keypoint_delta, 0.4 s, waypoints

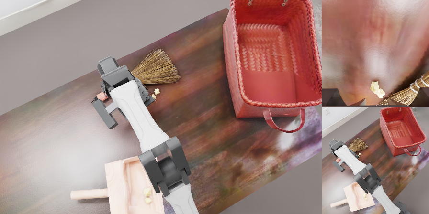R -37 957 378, 21 97 15, -58 0 82, 40. Camera 1005, 0 94 33, 100 0 0

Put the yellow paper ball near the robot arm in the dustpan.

R510534503499500502504501495
